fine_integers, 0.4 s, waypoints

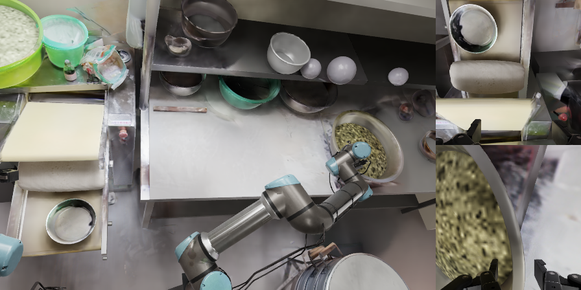R 559 -1097 135, 34 -39 -85, -21 85 -48, 50. L 380 357 413, 47 -1 -88, 1 100 0, 87. Camera -1 0 1341, 43 -29 -85, -13 -96 26
55876,-109680,13496,-4160,27421,-6602,5003,37969,35709,41325,128,26515,-65,8723

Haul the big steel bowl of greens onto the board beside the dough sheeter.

57184,-111002,10550,-4054,27422,-6643,4569,37970,35709,41324,128,26515,-64,8728
